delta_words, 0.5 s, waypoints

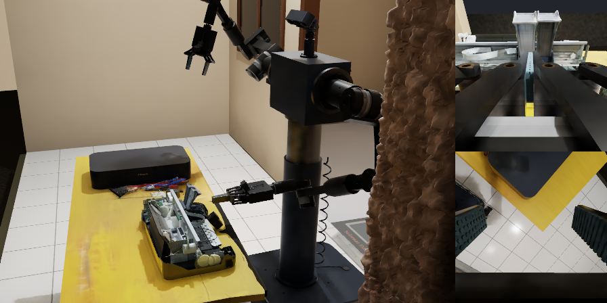R -149 437 2263, -27 96 -10, -83 -18 53, 84. L -41 772 1609, -95 5 -31, -31 0 95, 0. Camera 873, 0 34 94, 100 0 0

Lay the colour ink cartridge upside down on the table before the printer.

R right 0 L right 22 down 13 near 7 tipaway 0 open 25
